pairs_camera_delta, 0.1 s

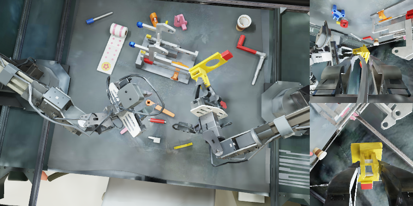R 150 -66 744, -16 -89 43, -66 -23 -72, 26. L -8 -8 691, 75 -29 60, -51 -83 23, 26. Camera 919, 1 -19 -98

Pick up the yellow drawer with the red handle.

R: position x=-17 y=+20 z=-6 rotation rx=+6.5 ry=+4.4 rz=-9.5 grip=-26 | L: position x=+0 y=+0 z=-6 rotation rx=+0.1 ry=+0.9 rz=+0.1 grip=-2
